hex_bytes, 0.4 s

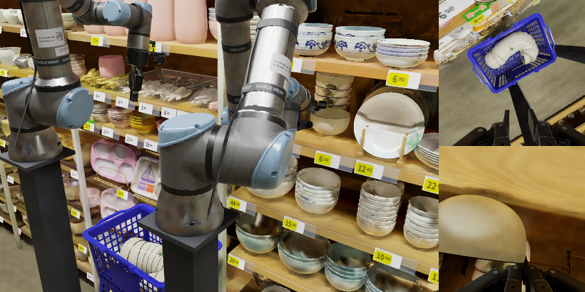R 326 408 1336, 47 44 76, -88 15 45, 4. L -303 375 1374, -12 97 -21, 39 -15 -91, 29. Camera 485, 0 38 93, 100 0 0

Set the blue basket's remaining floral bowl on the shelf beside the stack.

7E97FE7FA8007F8800ADC800800800800800800ACC
